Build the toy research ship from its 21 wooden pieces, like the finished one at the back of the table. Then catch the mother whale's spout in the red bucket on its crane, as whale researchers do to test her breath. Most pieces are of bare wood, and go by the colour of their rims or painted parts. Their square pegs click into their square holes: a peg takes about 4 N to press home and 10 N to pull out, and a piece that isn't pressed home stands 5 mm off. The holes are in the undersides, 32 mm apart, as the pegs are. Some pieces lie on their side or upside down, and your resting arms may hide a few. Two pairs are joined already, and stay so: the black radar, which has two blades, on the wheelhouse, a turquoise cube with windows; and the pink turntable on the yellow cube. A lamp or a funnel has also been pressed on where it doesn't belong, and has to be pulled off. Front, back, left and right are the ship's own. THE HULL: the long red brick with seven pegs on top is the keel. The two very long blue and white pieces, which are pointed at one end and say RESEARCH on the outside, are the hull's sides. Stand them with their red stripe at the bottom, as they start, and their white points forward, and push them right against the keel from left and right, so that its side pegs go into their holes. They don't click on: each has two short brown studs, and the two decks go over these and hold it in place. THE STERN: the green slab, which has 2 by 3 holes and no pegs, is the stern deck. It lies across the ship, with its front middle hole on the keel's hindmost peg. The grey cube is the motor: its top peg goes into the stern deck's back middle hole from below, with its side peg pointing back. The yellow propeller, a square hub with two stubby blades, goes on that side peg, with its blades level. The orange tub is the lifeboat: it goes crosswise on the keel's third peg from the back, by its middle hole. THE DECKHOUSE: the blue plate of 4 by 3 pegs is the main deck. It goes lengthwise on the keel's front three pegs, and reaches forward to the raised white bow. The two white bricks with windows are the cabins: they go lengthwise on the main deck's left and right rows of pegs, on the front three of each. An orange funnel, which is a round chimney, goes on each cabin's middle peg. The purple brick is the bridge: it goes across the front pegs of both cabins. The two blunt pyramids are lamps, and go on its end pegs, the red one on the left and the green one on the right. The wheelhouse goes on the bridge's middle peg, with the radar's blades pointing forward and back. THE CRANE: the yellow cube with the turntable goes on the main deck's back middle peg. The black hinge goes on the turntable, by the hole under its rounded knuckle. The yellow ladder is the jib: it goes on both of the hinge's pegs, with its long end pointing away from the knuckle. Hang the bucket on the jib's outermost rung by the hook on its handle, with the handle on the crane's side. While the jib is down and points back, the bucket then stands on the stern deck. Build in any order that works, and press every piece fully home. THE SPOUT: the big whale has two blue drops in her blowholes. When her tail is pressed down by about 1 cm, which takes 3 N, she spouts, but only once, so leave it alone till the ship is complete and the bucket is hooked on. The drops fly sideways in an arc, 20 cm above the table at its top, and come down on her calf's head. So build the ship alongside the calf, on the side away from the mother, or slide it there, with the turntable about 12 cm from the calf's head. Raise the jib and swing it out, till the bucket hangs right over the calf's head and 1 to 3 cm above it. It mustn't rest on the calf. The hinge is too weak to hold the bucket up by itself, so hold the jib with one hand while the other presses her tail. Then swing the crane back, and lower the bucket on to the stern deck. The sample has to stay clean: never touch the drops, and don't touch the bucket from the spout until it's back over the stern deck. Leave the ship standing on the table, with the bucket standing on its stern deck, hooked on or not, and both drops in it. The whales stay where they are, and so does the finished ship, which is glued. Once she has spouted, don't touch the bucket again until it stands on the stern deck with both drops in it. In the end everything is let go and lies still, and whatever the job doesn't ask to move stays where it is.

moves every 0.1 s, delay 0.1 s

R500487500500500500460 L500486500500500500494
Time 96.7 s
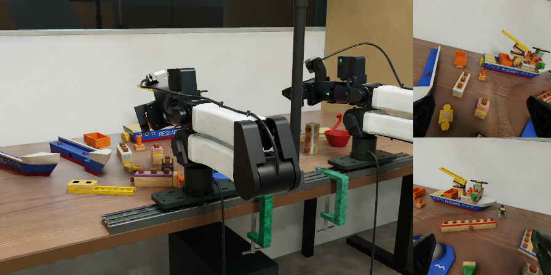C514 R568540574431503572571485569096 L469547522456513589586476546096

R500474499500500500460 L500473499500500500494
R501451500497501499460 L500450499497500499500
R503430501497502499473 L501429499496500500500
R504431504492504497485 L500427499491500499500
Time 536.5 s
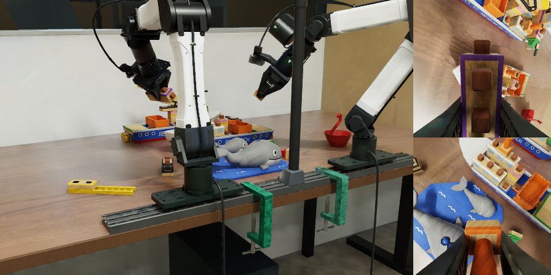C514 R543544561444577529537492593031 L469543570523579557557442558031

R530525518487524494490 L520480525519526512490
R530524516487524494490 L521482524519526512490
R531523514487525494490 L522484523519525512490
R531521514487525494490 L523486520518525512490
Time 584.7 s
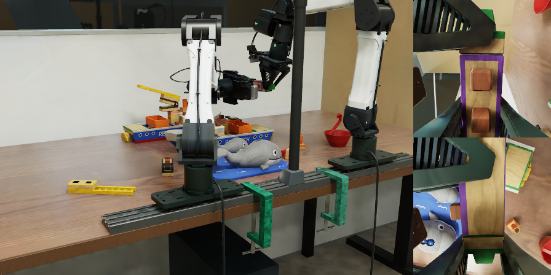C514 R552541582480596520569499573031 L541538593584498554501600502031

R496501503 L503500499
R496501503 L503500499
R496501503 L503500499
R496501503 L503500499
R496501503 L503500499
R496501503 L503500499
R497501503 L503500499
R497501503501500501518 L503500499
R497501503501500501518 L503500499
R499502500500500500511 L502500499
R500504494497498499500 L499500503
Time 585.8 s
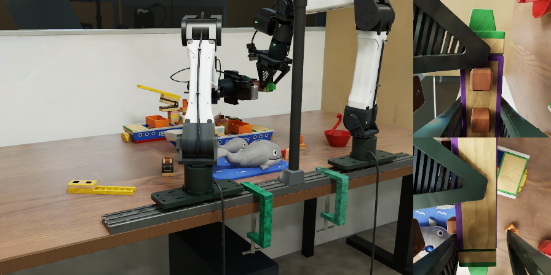C514 R551540584478595523570499572048 L541538592586498552501600502031

R500504494497498499500 L499500503
R500504495498498499500 L499500502
R500504495 L499500502
R500504495 L499500502
R501500495 L499500503
R502496495 L499500503
R503490495 L497500503
R502483496 L495500503
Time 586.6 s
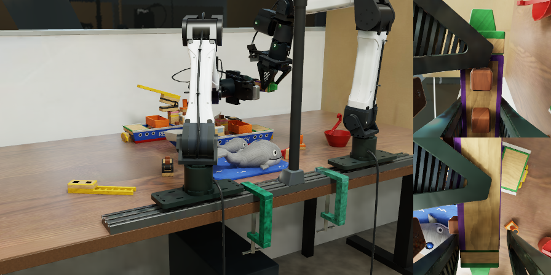C514 R552540583480596521570499572048 L543538591586498551501600502031

R501476497 L495500503
R501473497 L495500503
R502472496 L495500502
R502472496 L497500501
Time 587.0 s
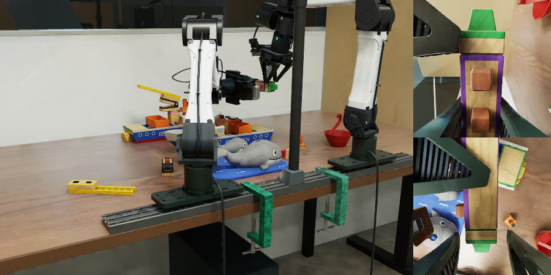C514 R553534581480596521570499572048 L543538592586498552501600502031

R501480497 L493500499
R499487499 L488500497
R499494499 L480500494
R499495500 L473497491
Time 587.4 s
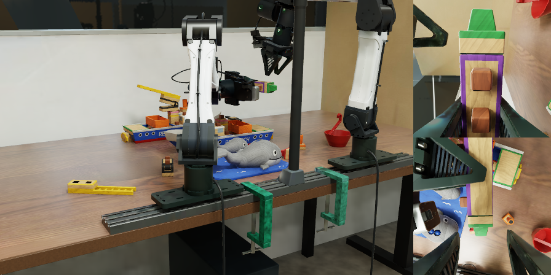C514 R554530580480595522570499572048 L541539592585499553501600501031

R499501498499499500500 L466494485
R499506496499498499500 L463490479503502500490
R499507496 L474485481504503500490
R500517493497498498500 L475483479504504500490
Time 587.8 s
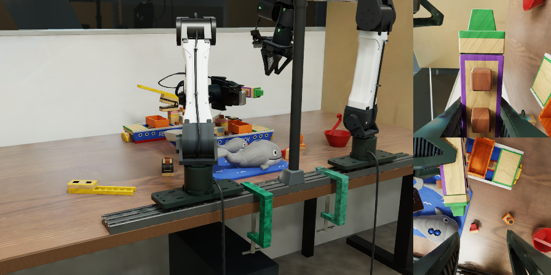C514 R554530580479595522570499572048 L530543589583500556501600499031

R500526490496497497500 L473484475504504500490
R500524491496497497500 L477486478503504500490
R500529487495496496500 L480487480502504500490
R500536485495496495500 L485488480502504500490
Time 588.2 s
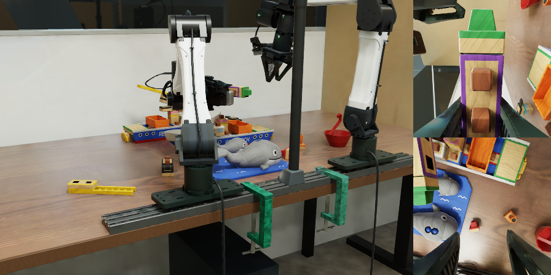C514 R554535579482597519569499572048 L521542585583499556501600500031

R501537484494496495500 L487488481503504500490
R504538483494496495500 L486488483503503501490
R505539482495496495500 L487488483502503501490
R507542478494495494500 L488488483502503501490
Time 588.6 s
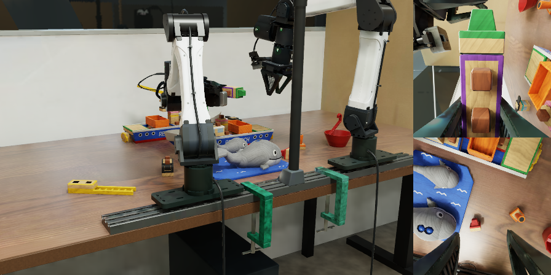C514 R555548575487598513567499575048 L516541580583499555501600500031

R509541477494495494500 L492489487503503501490
R511541477494495494500 L497491490503503501490
R511539477495495495500 L499491492503503500490
R512537478495496495500 L499491493503503500490
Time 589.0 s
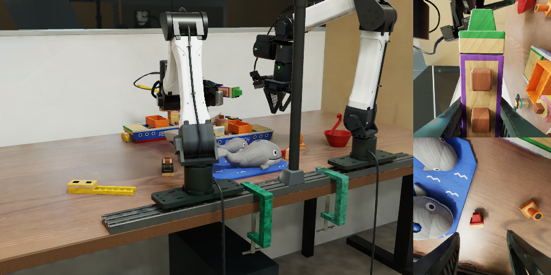C514 R558559569492599507564500577048 L514541579584499554501600501031

R511533480495496495500 L499492495
R511529482496497496500 L498494495
R509525484497497497500 L499494496
R507518487497497497500 L499494497
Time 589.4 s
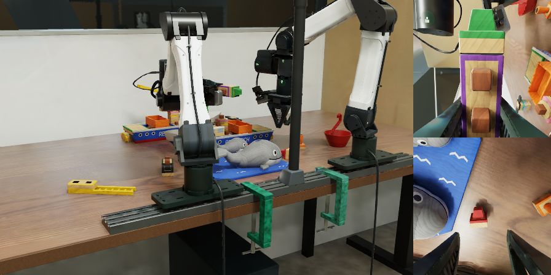C514 R562569564497600503562500579048 L513540578585498553501600501031

R504515490498498498500 L500495498
R503516493 L500497499
R504518492498498498500
R505517492497498498500
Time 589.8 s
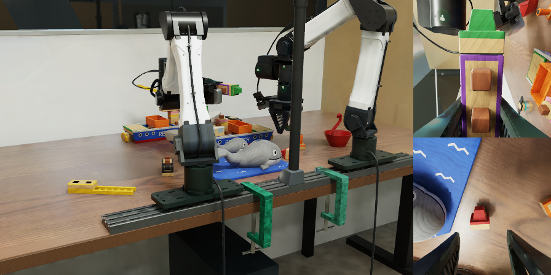C514 R562572563496600503561500579048 L514539577585498552501600502031

R505517492497498498500
R505518491497498497500
R506518491497499497500
R505517492497499497500
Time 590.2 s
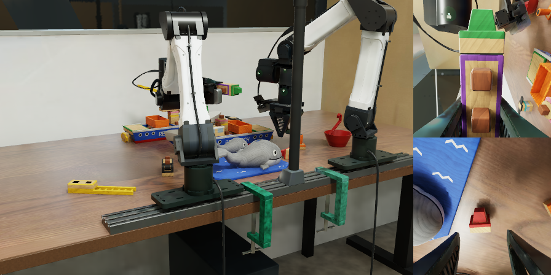C514 R562574563496600503561500579048 L514539577585498552501600502031

R505515492497498497500
R505513492497498497500
R504511492497498497500
R504511493497499497500
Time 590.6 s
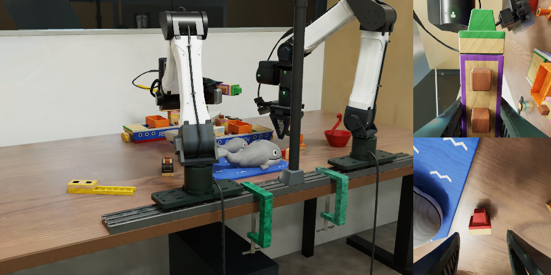C514 R562575563496600503561500579048 L514539577585498552501600502031

R504511493497499497500
R504511493497499497500
R503508494498499498500
R502505496
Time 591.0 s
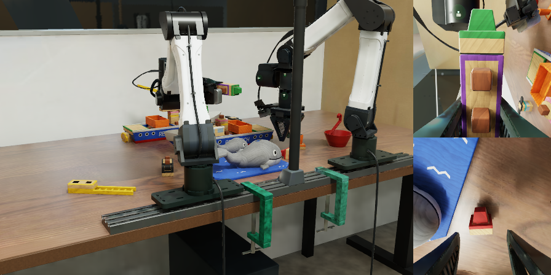C514 R563577561498600501560500580048 L514539577585498552501600502031

R501502498
hold
hold
hold
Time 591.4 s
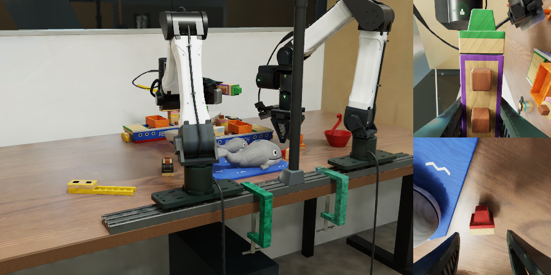C514 R563578561498600501560500580048 L514539577585498552501600502031

R501504499500499500500
R502508498499499499500
R503510497
R503511496499498499500
R502510497
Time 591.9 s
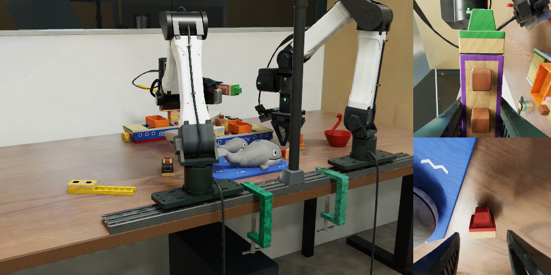C514 R564581560499600500560501580048 L514539577585498552501600502031

R501509498
R501509500
R501509500
R501506500
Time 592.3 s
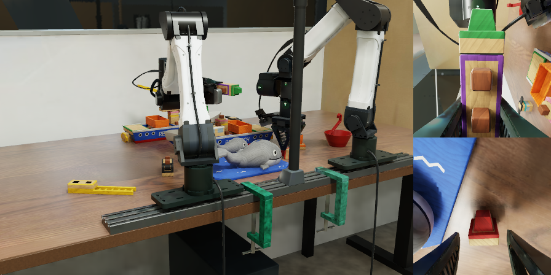C514 R564583560499600500560501580048 L514539577585498552501600502031

R501506499
R500507500
R501506500
R501504499
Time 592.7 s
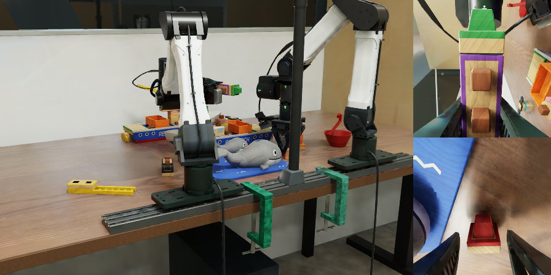C514 R564586560499600500559501580048 L514539577585498552501600502031

R501501500
hold
hold
R500500500500499499472
R500500500500499499472
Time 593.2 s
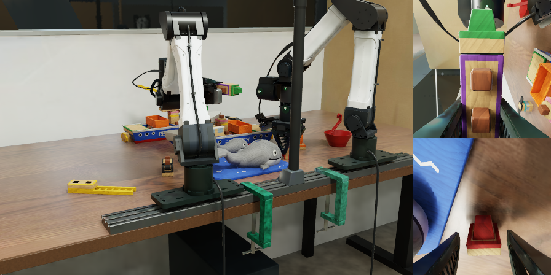C514 R564586560499600500559501581033 L514539577585498552501600502031

R500500500500500500487
R500500500500500500490
R500500500500500500490
R500500500500500500490
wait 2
R500492500
R499484501
R496472503
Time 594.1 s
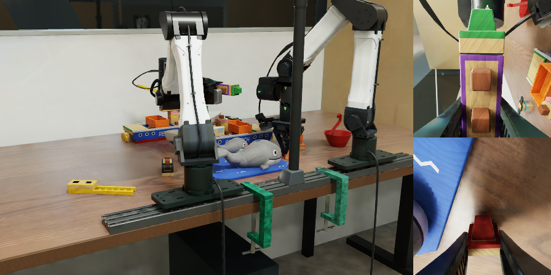C514 R566586558501600498559501581031 L514539577585498552501600502031

R489459508503499503490
R483456513505499506490
R483461513505499507490
R486467511504500506490
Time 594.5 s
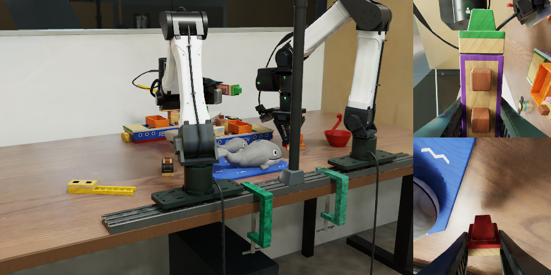C514 R565578559502600498559501581031 L514539577585498552501600502031

R488469509504500505490
R488468509504500505490
R489468509505500506490
R488468509505500506490
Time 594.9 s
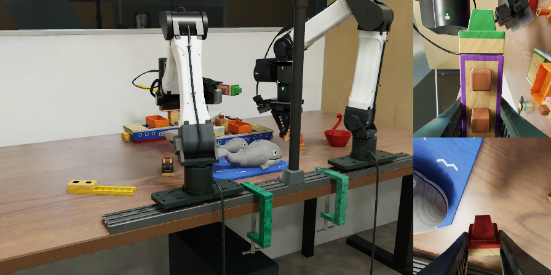C514 R562570561501600499559501581031 L514539577585498552501600502031

R489468508504500506490
R489468508504500505490
R490468508504500505490
R490467508505500506490 L506498498500497501490
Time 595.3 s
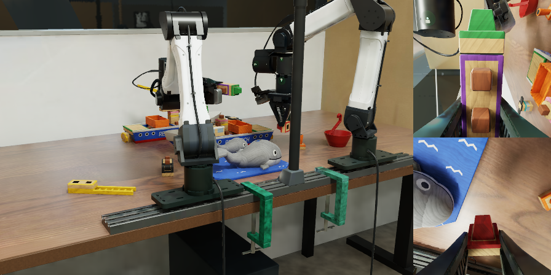C514 R561565562499600499559501581031 L514539577585498552501600502031

R491467507505500506490 L511497497501495501490
R492466506505500506490 L519495493503492502490
R492466506505500506490 L526496492504490503490
R493458506505500506490 L532498486505486505490
